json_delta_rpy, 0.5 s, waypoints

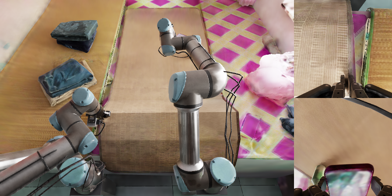R 850 -198 214, 46 -34 -82, 59 80 0, 83. L 295 258 175, 18 0 -98, 2 100 1, 9. Camera -141 -6 1053, 54 1 -84, -1 -100 -1

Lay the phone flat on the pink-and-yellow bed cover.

{"right": {"position": {"x": -59.5, "y": -158.6, "z": -10.1}, "rotation": {"roll": 3.6, "pitch": 3.0, "yaw": -24.4}, "grip": 0.49}, "left": {"position": {"x": -0.2, "y": 0.1, "z": -0.3}, "grip": 0.00}}
